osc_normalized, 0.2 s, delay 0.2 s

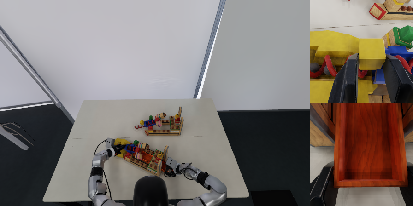R 272 -99 20, 32 61 -73, 87 -49 -2, 52. L 412 185 84, 65 -60 -46, -41 -79 45, 24. Camera -64 -9 1015, 67 -3 -74, -4 -100 0

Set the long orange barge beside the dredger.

[0.006, 0.001, 0.006, -0.005, -0.005, 0.005, -0.64, 0.000, -0.002, 0.000, 0.000, 0.000, 0.000, 0.78]
